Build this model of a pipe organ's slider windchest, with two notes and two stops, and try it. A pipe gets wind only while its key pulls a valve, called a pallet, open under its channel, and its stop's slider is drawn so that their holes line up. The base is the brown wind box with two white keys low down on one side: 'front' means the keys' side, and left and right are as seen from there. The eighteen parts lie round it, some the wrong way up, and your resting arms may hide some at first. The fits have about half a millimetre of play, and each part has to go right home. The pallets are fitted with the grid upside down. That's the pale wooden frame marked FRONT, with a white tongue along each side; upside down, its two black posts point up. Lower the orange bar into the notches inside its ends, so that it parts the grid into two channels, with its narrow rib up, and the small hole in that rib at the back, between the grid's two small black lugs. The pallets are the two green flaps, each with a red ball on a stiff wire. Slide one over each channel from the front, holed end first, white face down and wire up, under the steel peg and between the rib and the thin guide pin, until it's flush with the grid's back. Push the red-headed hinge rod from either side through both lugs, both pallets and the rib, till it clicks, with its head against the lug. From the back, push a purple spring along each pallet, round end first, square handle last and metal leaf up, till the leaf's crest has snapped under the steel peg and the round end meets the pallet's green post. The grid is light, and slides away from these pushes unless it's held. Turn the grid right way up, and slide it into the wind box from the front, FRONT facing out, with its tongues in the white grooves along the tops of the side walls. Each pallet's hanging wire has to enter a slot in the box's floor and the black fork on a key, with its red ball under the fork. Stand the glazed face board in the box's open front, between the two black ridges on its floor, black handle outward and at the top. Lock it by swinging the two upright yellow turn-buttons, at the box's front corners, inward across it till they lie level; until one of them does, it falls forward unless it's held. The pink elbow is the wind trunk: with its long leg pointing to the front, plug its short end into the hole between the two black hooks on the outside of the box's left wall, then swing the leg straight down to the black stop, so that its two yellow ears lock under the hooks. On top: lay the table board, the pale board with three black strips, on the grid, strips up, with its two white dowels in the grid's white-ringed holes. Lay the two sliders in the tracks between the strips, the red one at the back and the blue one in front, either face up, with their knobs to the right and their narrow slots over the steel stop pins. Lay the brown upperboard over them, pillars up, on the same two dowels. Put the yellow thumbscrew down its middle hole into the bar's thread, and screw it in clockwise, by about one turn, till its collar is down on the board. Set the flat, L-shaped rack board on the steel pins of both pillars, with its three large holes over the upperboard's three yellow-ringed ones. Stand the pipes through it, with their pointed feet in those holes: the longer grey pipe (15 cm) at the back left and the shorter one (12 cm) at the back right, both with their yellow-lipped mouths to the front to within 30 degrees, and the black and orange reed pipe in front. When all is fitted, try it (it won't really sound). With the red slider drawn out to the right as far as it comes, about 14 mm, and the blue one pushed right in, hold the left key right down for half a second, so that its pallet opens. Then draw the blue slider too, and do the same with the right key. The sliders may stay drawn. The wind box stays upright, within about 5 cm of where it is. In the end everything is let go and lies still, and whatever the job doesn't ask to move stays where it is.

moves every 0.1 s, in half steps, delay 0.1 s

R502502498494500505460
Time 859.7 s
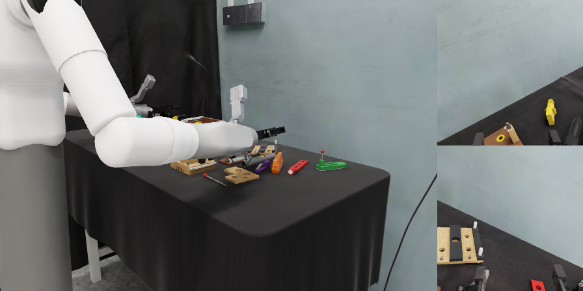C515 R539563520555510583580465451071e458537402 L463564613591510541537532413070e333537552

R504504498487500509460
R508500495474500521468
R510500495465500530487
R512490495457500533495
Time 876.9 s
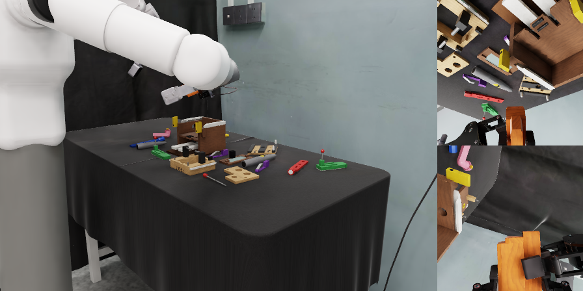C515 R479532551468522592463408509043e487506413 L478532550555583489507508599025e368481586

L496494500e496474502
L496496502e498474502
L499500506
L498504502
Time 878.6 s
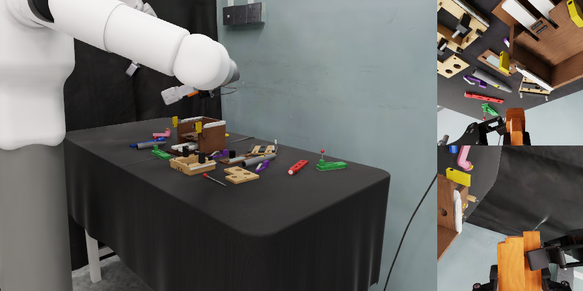C515 R479532551468522592463407509043e487506413 L477532550555583489507508599011e367476586

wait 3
R500500500500500500514
R500498502500500500512
R500498502500500500510
hold
hold
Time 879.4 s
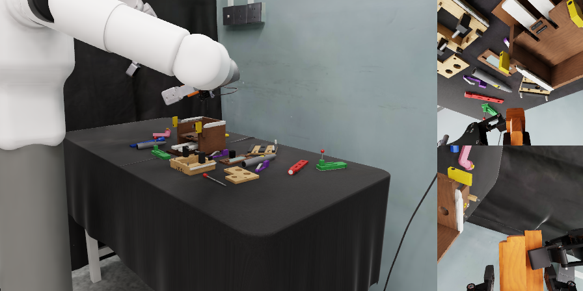C515 R480532551468522592463408510053e487505413 L477532550555583490507508599011e367476586

hold
R504494483
R511490467
R521486448 Le502482500
R521484435 Le502478500
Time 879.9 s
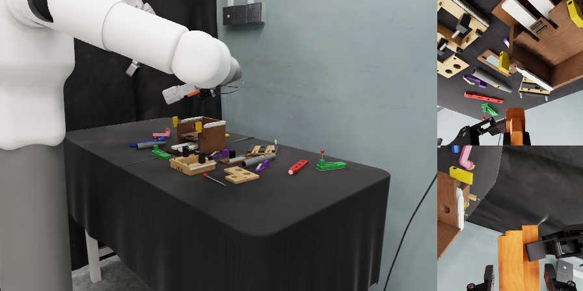C515 R481531547468522592463408509053e487504410 L477532550555583489507508599011e367476586

R528490441 L501508492500496504490
R532498455 L502520478499492506490
R532502460 L500538460499482510490
R534502458500502502500 L497552450499474514490
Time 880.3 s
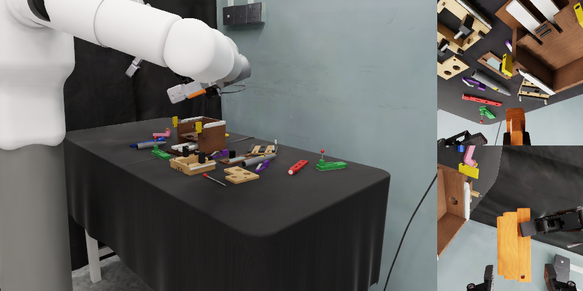C515 R487529535467522592463407509053e485500400 L477535547553585494498508600011e372475584

R533498448498510516500 L496564424498468520490
R530496437493516531500 L497572412497458526490
R511496429491522545500 L498574402497456528490
R494496424490528555500 L498574400497454528490
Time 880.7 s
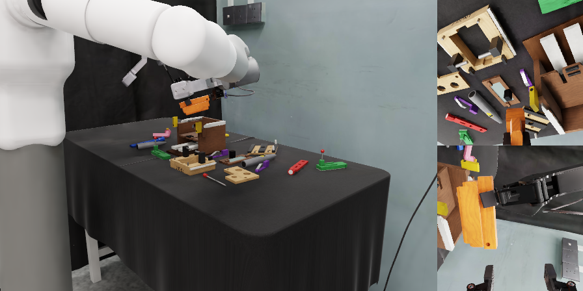C515 R492527526472519594480403513053e483496392 L476546533540592504471508595011e386476578

R480514424486528560500 L499568410498458524490e598498418
R474526424486528560500 L500564422498462522490e584490417
R472544424486528560500 L504554457504472516490
R472556424486528560500 L504554476503480510490
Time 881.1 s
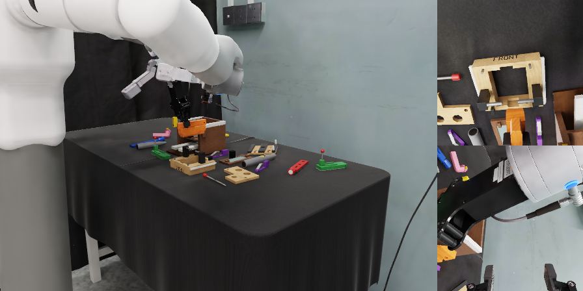C515 R488530509486517598532407521053e474487378 L476560515520597511443503582011e404478562

R475572430488526558500 L499550492501486506490e523494469
R477582434489524553500 L500542500500492504490e518482476
R481600436489524551500 L506518516506496501490
R483608437489524549500 L503506514
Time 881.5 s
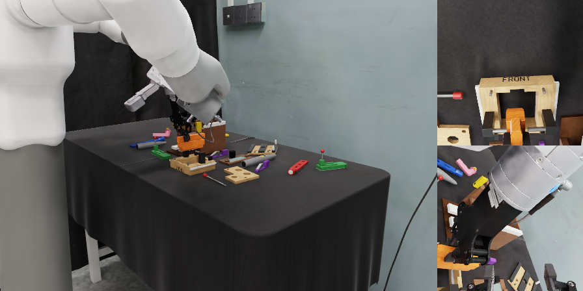C515 R484545496496520598568429517053e470483373 L475568512515598511438501578011e409479556

R486618441489522547500 L503500512
R486620445490520543500 L503500512e503472494
R489604453492516535500 L503500512e505468493
R490588461493512527500 L505498512
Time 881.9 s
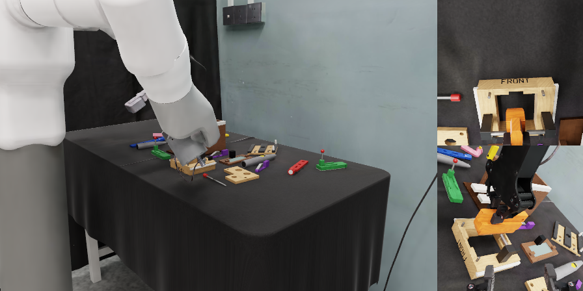C515 R483565487503525597586451510053e471487374 L475568512515598512438500578011e409477556

R495560470496508519500 L502500504
R496542476497506512500
R497522488499504506500
R498510496 Le502484496
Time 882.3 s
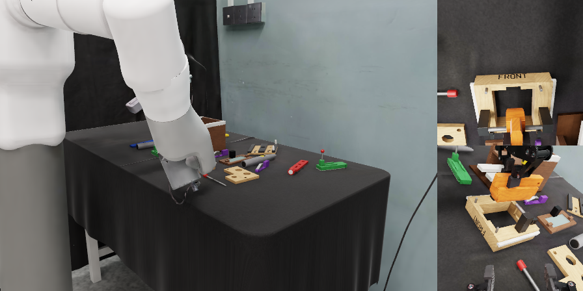C515 R481576481505528596592462506053e472491375 L475568513515598513437500578011e410475555

Le502486498
hold
hold
hold
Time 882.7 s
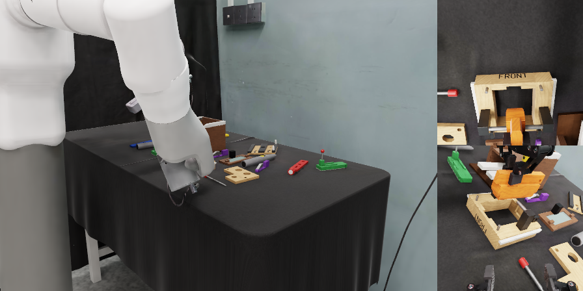C515 R481576481505528596592462506053e472492376 L476568513515598513437500578011e410474555

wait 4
L500502500
L500504502502500498490
L500514502
L498524498
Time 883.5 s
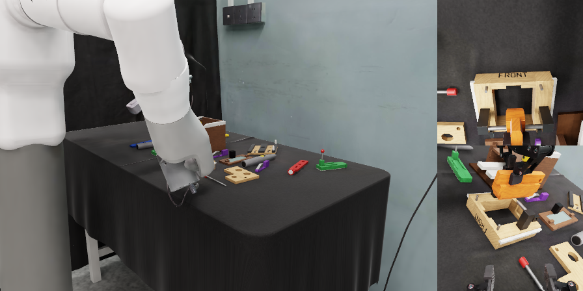C515 R481576481505528596592462506053e472492376 L476569514516598513437500578011e410474554

L496526498
L498516498
L498512500
L500514500
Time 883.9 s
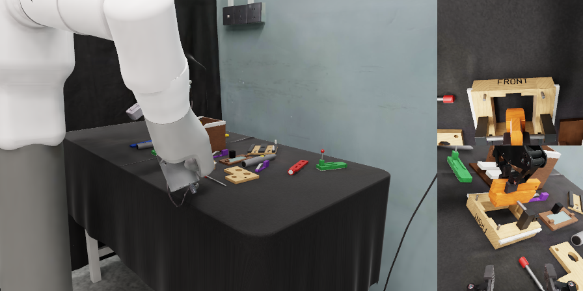C515 R481576481505528596592462506053e472492376 L476572514516598514437500578011e410476554

L498516500
L498516498
L500516498
L500512498
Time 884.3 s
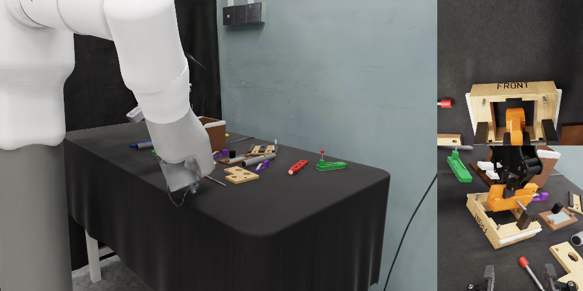C515 R481576481505528596592462506053e472492376 L476575514517598514437500578011e411477553

L498506500
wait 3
L498504498
L498508498
L498512498
